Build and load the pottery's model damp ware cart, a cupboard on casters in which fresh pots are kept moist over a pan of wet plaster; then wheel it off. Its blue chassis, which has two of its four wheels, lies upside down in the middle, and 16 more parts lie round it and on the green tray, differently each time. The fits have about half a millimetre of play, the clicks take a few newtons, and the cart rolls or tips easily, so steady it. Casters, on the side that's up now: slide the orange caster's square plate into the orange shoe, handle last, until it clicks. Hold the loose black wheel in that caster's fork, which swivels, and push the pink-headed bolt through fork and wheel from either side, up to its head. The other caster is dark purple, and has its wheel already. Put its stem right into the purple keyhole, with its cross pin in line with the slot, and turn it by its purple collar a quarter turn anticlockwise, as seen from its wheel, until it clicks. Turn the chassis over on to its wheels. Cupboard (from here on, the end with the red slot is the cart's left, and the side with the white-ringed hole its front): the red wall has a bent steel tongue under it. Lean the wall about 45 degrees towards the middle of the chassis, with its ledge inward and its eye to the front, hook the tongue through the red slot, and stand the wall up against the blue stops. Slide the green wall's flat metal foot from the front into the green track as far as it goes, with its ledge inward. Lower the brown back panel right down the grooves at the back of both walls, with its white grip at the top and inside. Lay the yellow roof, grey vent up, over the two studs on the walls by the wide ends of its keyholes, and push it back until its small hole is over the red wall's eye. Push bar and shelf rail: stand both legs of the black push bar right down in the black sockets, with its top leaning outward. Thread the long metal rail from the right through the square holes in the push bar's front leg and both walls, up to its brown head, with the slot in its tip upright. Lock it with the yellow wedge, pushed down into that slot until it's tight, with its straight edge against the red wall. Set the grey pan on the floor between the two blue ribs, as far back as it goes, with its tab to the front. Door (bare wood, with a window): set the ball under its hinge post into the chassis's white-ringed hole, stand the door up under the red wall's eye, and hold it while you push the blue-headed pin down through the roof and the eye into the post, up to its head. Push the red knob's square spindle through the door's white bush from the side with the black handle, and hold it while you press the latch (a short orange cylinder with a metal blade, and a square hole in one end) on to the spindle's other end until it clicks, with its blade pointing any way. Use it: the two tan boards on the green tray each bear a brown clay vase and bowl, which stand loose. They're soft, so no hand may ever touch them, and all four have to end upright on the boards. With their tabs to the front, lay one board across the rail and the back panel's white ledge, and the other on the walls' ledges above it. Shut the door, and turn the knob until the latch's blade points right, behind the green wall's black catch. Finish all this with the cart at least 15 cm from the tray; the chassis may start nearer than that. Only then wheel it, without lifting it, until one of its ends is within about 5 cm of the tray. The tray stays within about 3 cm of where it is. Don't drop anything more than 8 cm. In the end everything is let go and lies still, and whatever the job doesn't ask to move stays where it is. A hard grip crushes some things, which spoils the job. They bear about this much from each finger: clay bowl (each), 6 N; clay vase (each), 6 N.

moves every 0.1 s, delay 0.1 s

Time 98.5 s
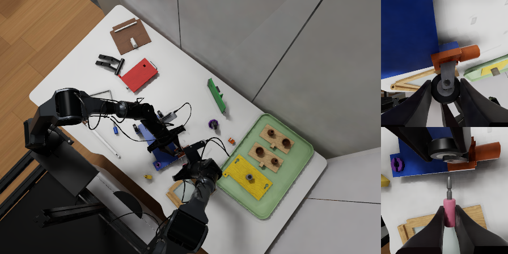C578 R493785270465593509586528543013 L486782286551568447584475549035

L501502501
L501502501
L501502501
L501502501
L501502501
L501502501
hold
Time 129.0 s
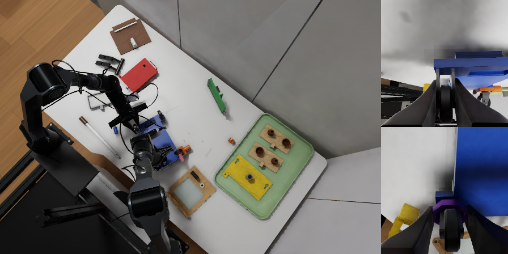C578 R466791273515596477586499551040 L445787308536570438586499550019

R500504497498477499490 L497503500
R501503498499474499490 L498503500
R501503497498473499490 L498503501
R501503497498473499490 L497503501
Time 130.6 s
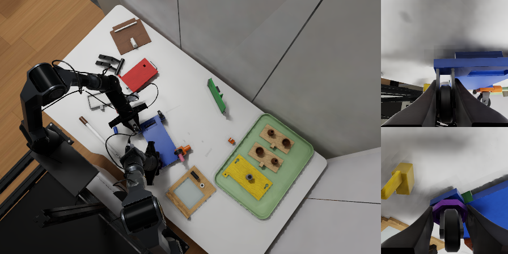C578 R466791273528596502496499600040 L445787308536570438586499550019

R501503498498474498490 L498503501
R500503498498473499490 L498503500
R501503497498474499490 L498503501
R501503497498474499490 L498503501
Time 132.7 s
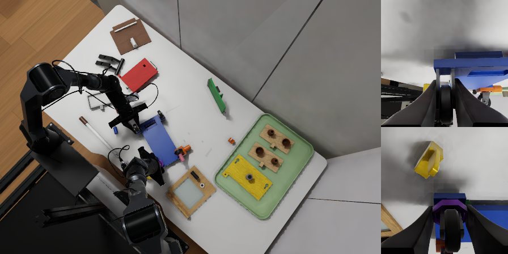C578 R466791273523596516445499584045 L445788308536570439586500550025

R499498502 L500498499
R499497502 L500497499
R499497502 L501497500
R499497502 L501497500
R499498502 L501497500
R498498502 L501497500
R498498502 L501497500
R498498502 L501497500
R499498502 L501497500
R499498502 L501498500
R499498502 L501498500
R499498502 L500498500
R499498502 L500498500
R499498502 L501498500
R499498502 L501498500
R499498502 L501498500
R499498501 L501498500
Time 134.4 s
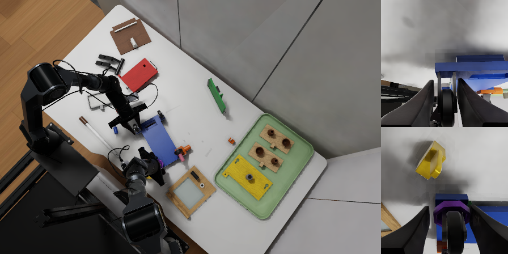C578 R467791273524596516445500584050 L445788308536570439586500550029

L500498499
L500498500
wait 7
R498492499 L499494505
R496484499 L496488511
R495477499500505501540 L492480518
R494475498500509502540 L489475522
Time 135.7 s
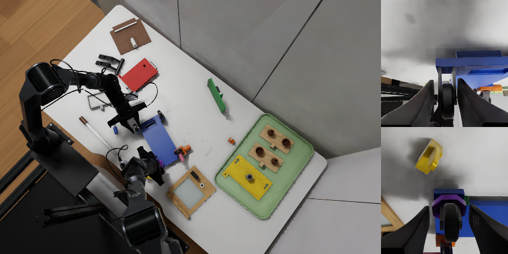C578 R466788274524595517446499584057 L444786310536570438587499550029

R496479499501513503536 L486470522502501500500
R498484500501516504516 L485466522504502499500
R499490501501515504506 L486470517504502500500
R500491503501518504500 L484472518510504499500
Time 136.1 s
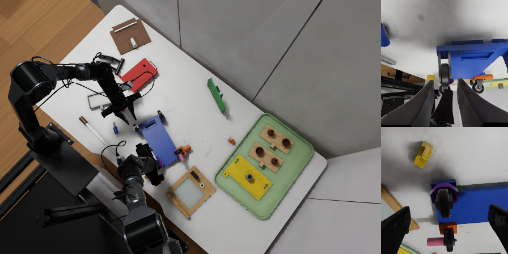C578 R464781274524596515457496590099 L440776317536571439587497549029

R501490504502521505500 L482473520515506499500
R502490506502524505500 L479478524519507499500
R502490506502525506500 L478483526521508499500
R501491507502526506500 L477487528522507499500
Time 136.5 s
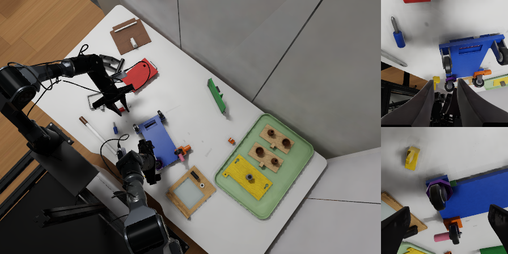C578 R464778276523596513473493596099 L435768322534578447590489543029

R501493507502526506500 L478489529523507499500
R500495509501526506500 L478490531524507499500
R500497511501526506500 L478491531524508500500
R499499513500526507500 L477490531524508501500
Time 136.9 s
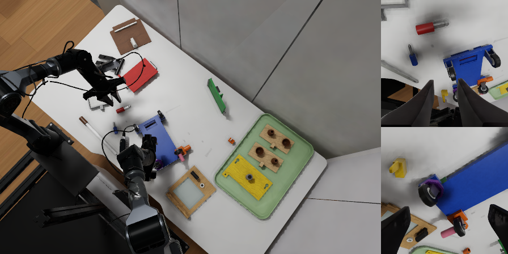C578 R464774279520597511504488599099 L427762332531589466593479530029

R499500514500526507500 L477489532525507501500
R499501516499526507500 L476488532525507501500
R499502518499526506500 L477487533525507501500
R498504520499526506500 L477485532525507502500
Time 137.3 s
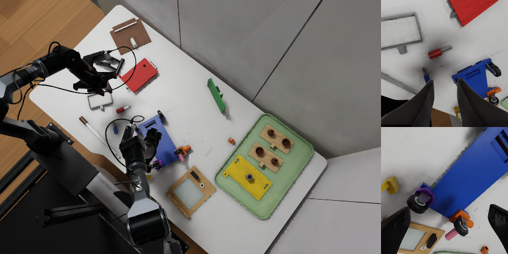C578 R463772285516599507532488594099 L419758340528595486595474516029

R498506521500526507500 L477483532525507502500
R499508523500526507500 L477482531525507502500
R499509525499526507500 L477480531524507503500
R500510526499526507500 L479481528523507503500
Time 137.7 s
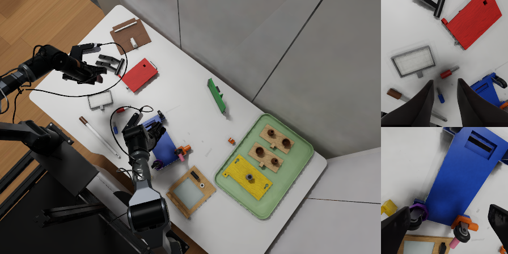C578 R462773293511599504557490581099 L411752349525596508597474501029

R500511525499525507500 L481481526521506503500
R500510516499517505500 L488488518515504502500
R501511514498515504500 L491489515512503502500
R501512514498515504500 L492490514511503502500
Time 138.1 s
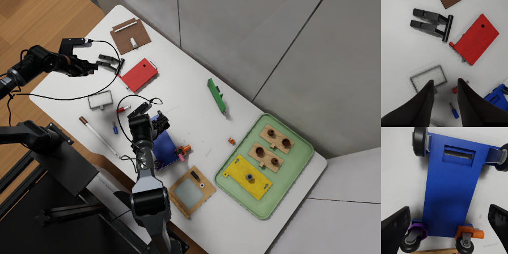C578 R462775300506600502575494565099 L405747355523594524597478492029

R501510511499512504500 L494491512510503501500
R501512508499510503500 L496493511509503501500
R502512506499508502500 L497494509507502500500
R501513507499507502500 L498495508506502500500
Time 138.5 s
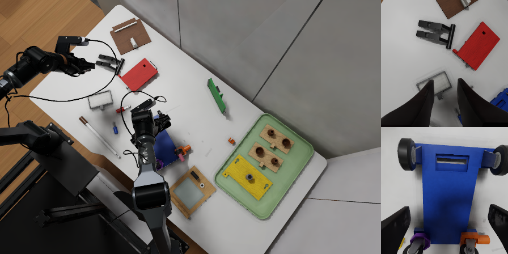C578 R462778303503600501582497557099 L403744357522593530597481488029

R501513507500506502500 L498495508506502500500
R501512505500504502500 L500496507505501500500
R501512503500503501500 L501498506504501499500
R501513504 L502499505503501499500
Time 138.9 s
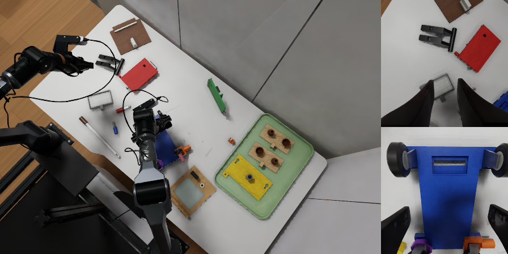C578 R462781304503600499585498553099 L402743358521592533598483486029

R501511503 L502499505503501499500
R501509503 L502499505503501499500
R501507502 L502498505503501499500
R501506501 L503498504503501499500
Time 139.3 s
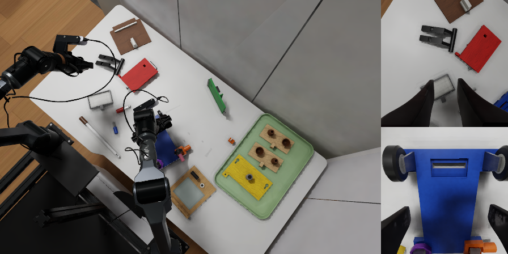C578 R462782305502600499585498552099 L402743359521592533598483486029

R501506501 L503499504503500499500
R502506501 L503499504503500499500
R502506501 L502499505503500498500
R502506501 L503498504503501498500
R501505501 L503498504503501498500
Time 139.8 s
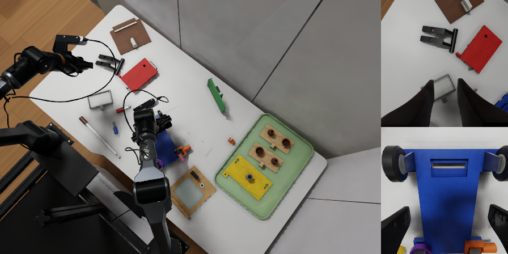C578 R462782305502600500585498552099 L401743359521592533598483486029

R501506501 L503498504
R501505500 L503499504
R501504500 L503499504
R501504500 L503499504
R501504500 L504499504
R501504500 L504499504
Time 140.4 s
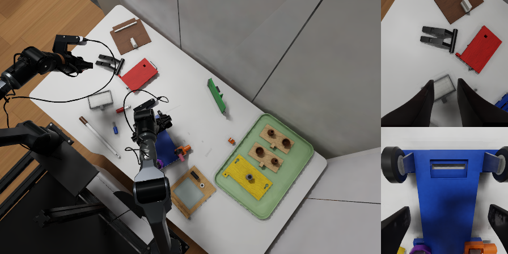C578 R462783305502600500585498552099 L401743359521592534598483486029

R501504500 L503499503
R501504500 L502499503
R501503500 L502499502
L502499502
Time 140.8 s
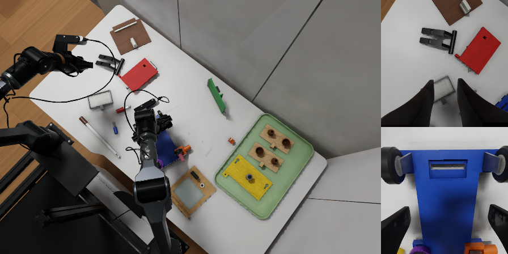C578 R462783305502600500586498551099 L402743359521591535597483485029

L502499502
L502499502
L502500502
L502500502
L502500501
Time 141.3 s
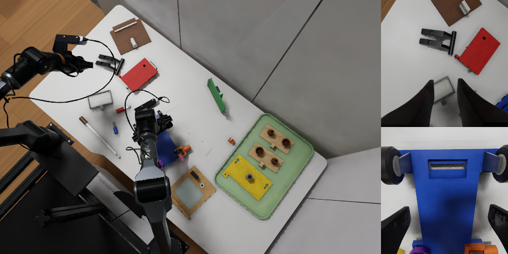C578 R463784305502600500586499551099 L402743359522591535597483485029

L501499501
hold
R500509499
R500516499500500501500
R500517499
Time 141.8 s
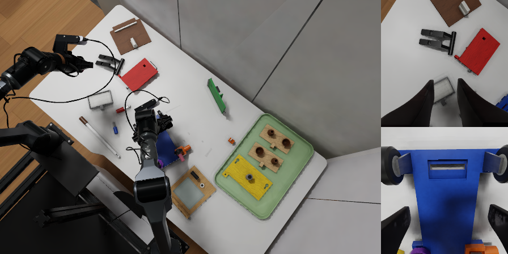C578 R463785305502600500586499551099 L402743360522591535597482485029

R500516500
R500514501
R500512501
R500511501
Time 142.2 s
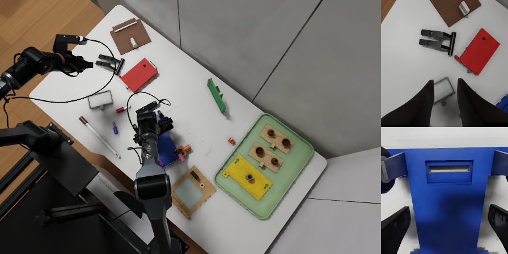C578 R462790305501600499586499551099 L402743360522591536597482485029

R500508500
R500507500
R501508500
R501509500
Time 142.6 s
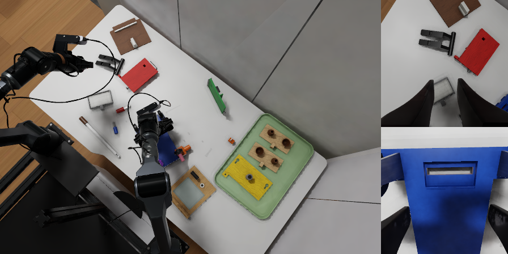C578 R462793305501600500586499551099 L402743360522591536597482485029

R501507500
R500503500500501500460
R500501501500500500460
R501500501500500500460
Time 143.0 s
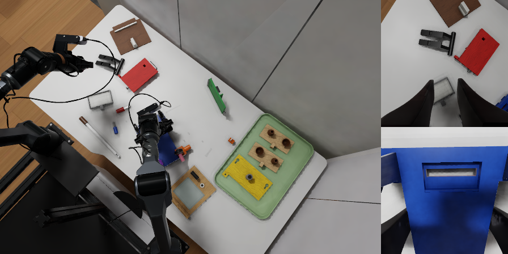C578 R462795305501600499586500551091 L402743360522591536597482485029

R500500501500500500460
R500500501500500500460
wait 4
R500492500
R499484501
R502472498503500500490
R505459496505500500490
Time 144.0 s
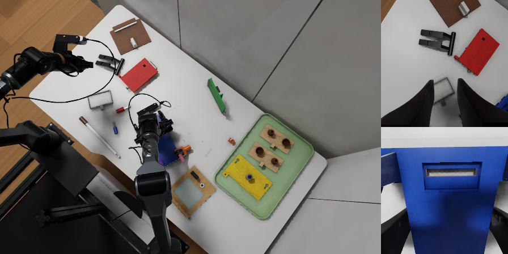C578 R462795304501600499586500551091 L402743360522591536597482485029

R511452495512499499490
R515451496518498499490
R516456502523496498490
R516459512526495498490
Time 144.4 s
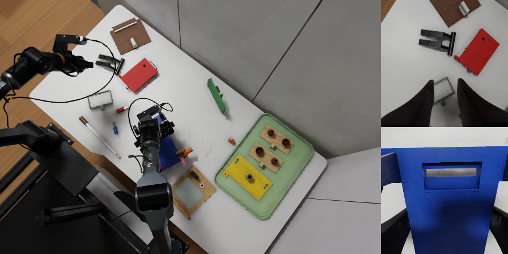C578 R465784301500600509586495550091 L402743360522591536597482485029

R514459518528494498490 L508499496498500498540
R512458520529493498490 L515498492496500496540
R510456519529493498490 L524496486492500493540
R508454518529492497490 L531495481489501491537
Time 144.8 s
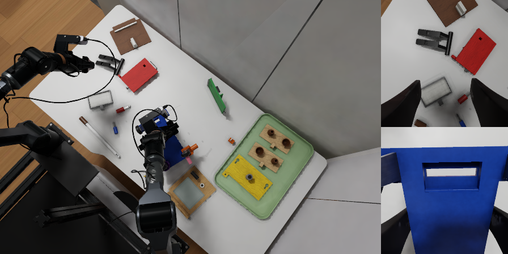C578 R469776303500594533584482551091 L404742359525590535597479485068

R505453516528492497490 L535496475486501490525
R503453515527492498490 L537496471485501490510
R502458513523493498490 L531497474487501491500
R500458512522493498490 L530496472486502492500
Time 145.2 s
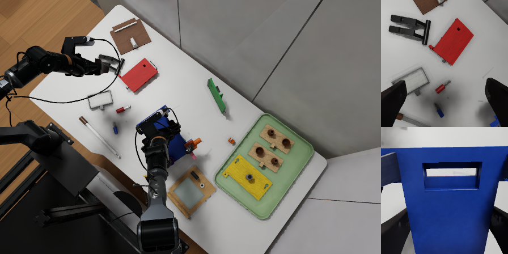C578 R471767305499584554581470550091 L415739352536590524593466487099

R499457510523493498490 L531495470485503492500
R498456509523492498490 L532494469485503492500
R497454508524492499490 L533494467484503492500
R495452507524492499490 L533493465483504492500
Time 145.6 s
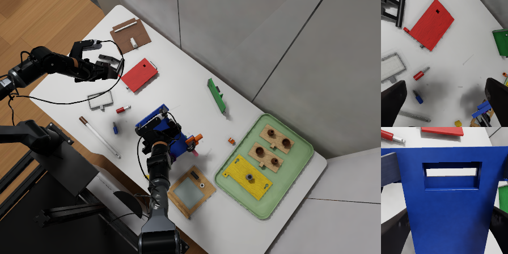C578 R472760306496575567578461549091 L425737344546588512589455490099

R495452506524492499490 L531493465484504492500
R493450504524492499490 L530492464484504492500
R492449502525491500490 L529492463483504493500
R491450500524492500490 L528492464483505493500
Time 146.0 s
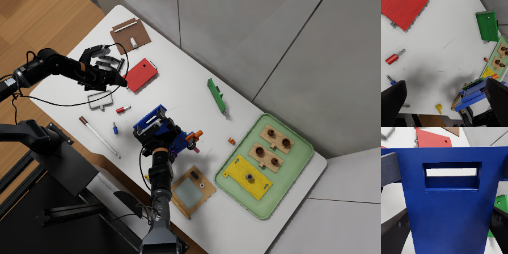C578 R471753305492562578575453546091 L435734335555583497583445494099

R489449498524491500490 L527492462483505493500
R488447495525491500490 L527491461482505493500
R488448495524491500490 L525492463484505494500
R486447492525491500490 L525492462483505494500
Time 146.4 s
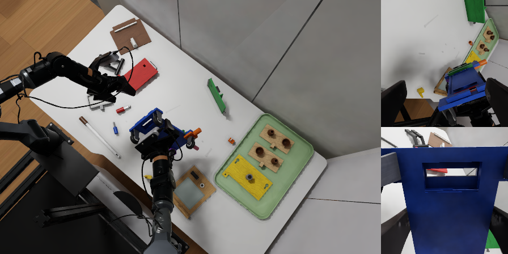C578 R469745302486549586573446542091 L444730324562576482577437502099

R485446489526490500490 L525492460482505494500
R485449489525491499490 L522493464483505495500
R485449487525491499490 L523493464483505495500
R485449484525490499490 L524493462482504494500
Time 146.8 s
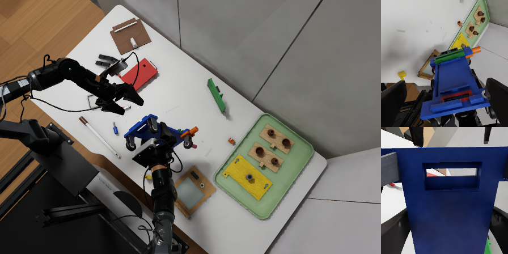C578 R466737298479533592571440538091 L452728314567567468573432511099

R487453486522492500490 L521494467485504495500
R487455487520492500490 L520495470486503495500
R487458488519493501490 L518498473487502497500
R489461489518494501490 L516500475488502498500
